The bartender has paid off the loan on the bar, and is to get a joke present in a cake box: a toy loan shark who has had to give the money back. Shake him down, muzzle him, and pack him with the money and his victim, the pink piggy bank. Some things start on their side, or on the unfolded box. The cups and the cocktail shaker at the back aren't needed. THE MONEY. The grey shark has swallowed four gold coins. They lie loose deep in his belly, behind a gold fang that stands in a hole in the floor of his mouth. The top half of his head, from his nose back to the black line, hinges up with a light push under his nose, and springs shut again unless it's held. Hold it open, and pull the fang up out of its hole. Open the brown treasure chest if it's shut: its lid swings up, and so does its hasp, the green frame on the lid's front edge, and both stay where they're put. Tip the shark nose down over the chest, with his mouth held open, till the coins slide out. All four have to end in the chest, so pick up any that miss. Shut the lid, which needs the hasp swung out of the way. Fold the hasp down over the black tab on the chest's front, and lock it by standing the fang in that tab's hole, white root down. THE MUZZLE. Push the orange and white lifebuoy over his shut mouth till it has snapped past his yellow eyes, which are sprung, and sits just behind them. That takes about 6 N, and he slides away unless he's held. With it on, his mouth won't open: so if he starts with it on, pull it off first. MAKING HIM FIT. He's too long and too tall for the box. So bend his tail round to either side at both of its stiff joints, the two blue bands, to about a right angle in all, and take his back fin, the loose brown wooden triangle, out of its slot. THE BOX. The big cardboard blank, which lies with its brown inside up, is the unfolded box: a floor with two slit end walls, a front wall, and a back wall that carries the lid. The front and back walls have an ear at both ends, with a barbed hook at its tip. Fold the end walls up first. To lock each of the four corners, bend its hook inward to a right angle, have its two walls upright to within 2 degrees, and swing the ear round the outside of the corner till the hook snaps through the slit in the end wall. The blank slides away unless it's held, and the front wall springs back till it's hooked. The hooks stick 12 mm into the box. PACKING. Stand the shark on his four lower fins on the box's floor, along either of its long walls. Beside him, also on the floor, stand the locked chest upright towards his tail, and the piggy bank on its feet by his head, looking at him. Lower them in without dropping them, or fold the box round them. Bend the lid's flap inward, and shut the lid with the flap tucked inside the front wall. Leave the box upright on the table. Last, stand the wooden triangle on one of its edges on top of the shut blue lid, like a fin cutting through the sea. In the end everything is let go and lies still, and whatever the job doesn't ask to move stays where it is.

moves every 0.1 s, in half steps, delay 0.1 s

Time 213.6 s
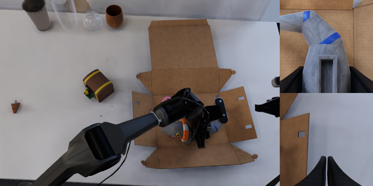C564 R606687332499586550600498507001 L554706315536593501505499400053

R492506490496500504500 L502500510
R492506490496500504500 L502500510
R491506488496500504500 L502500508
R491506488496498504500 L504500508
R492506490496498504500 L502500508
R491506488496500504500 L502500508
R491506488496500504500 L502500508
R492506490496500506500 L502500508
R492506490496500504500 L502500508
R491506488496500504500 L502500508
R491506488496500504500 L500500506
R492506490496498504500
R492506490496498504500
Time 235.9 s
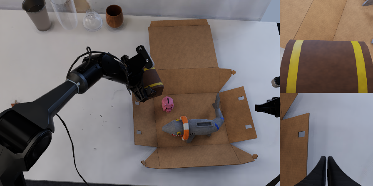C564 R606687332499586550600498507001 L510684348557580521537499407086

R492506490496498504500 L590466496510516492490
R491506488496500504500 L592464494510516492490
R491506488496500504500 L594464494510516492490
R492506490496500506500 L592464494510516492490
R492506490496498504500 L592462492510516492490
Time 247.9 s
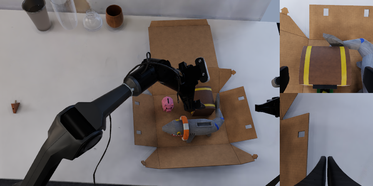C564 R606687332499586550600498507001 L551688340567574507508502400095

R491506488496500504500 L490526494494502506500
R492506490496500504500 L490526492494502506500
R492506490496500506500 L490526494494502506500
R491506488496498504500 L492524494496502506500
R491506488496498504500 L494522494496502506500
R492506490496500504500 L494522496496502506500
R492506490496500504500 L492522496496502506500
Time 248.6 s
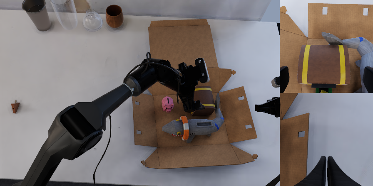C564 R606687332499586550600498507001 L551688340567574506508501400095

R492506490496500506500 L494520498
R492506490496500504500 L494520500
R491506488496500504500 L494520500
R492506490496500506500 L494520500
R492506490496498504500 L494520500
R490464490491498516500 L462496492490486504460
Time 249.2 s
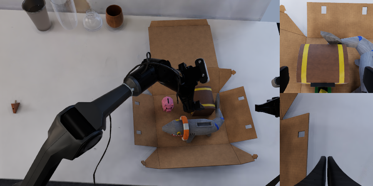C564 R606687332499586550600498507001 L551688340566575505507501400095

R486424491485496529500 L429470483482472503460
R483432489482496535500 L417452482480464501460
R479462483480494535500 L422438491484462499460
R481492483481494533500 L434444495486466499460
R481528487481496533500 L434452491484468501474
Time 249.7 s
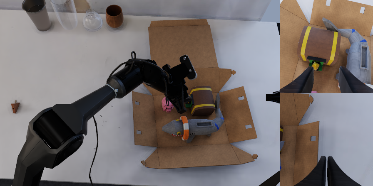C564 R606675333484588545599513509001 L538680336564577509525490404024

R480556491483496533500 L431454489484468501491
R480570495485496531500 L431458489484470501500
R480578495487494531500 L429456487484470501500
R478582495487494531500 L427456483482470503500
R478582493487496529500 L429460481482470503500
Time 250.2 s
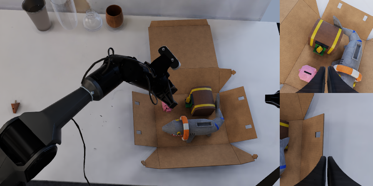C564 R604689334467587536594532509001 L524667333561577516547480414003

R480574493487496525500 L429460481482470503500
R484566493489498521500 L427460481482470503500
R488558493491498518500 L429462483482470503500
R490550492493498514500 L427460483482470503500
R492544490492500510500 L427460481480470505500
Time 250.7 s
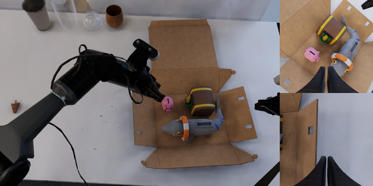C564 R602703334456585529590544508001 L510656330558579520564471429003

R492536490494500508500 L431464481482472505500
R492522490496500506500 L429474481480466503500
R490512490496500506500 L425478483480460501500
R488504491496500506500 L435520487478456499500
R487502489498500506500 L448560490478456499500
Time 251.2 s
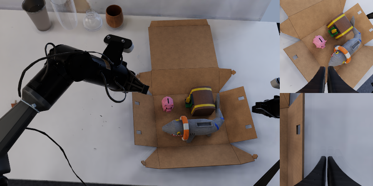C564 R603707335456585528589544507001 L498649327553582523578464449003

R487502489498500506500 L468562497484470501500
R487502489498500506500 L484568505492476498500
R487500489496500506500 L494572508496478496500
R487500489496498506500 L496584508496476496500
R487500489496500506500 L500564506496482496500
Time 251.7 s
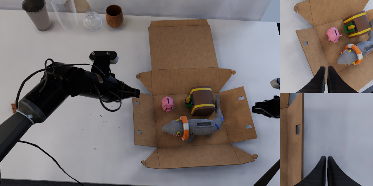C564 R603708335456585528589544507001 L491662326548584525587460471003

R487500489496500506500 L504564504496482496500
R487500489496500506500 L504574504496480496500
R487500489496498506500 L504590504492478496500
R487500489496500506500 L504576504494482498500
R488500491498500506500 L502578502494482498500
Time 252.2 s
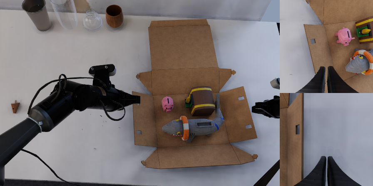C564 R603708335456585528589544507001 L491676326546584529589457484003

R488500491496498506500 L504584502492480496500
R490500490498498506500 L502596502492478496500
R490498490498498506500 L500578500492482498500
R490498490498498506500 L500572500494486498500
R490500490498498506500 L500568500496488498500
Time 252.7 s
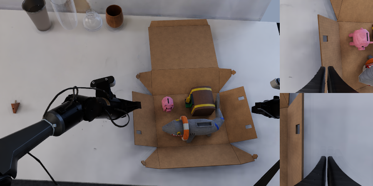C564 R603708335456585528589545507001 L491690326544584531589455498003

R490500490498498506500 L500570500496488498500
R490498490498498506500 L498562498496490500500
R490498490498500506500 L498550498498494502500
R490500490498500506500 L498542498
R490500490498498506500 L498538496
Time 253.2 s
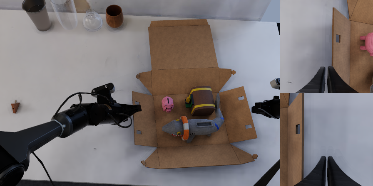C564 R603708335455585528589545507001 L492700327543584533588453506003

R490500490498498506500 L496536496
R490500490498498506500 L496534494
R490498490498500506500 L494534494
R490498490496500506500 L494534494
R492498492 L494534494
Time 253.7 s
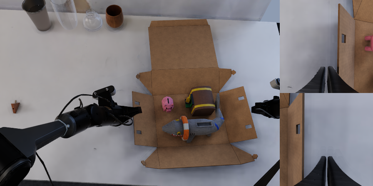C564 R603708334455585528589545507001 L492705327544584533588452506003

R492498492 L494528494
R492498492 L494522494
R492498492 L494518492
R492498492 L492518492496502506500
R492498492 L494514494
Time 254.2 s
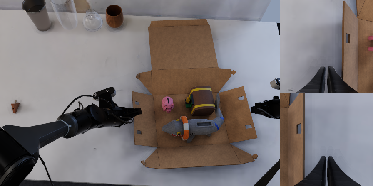C564 R603708334455585528589545506001 L492706327543584533588452506003

R492498492 L496512494
R492498492 L498510496
R494500494 L498508496
R496500496 L498508496
R498500496 L498508496
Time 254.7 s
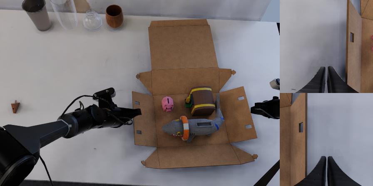C564 R602707334454584527588547506001 L492707327542585533588453506003

L498508496
L498508496
L498508496
L498508496
L498508496
L498508496
L500506496
L500504496
L500504498
L500504498
L500502498
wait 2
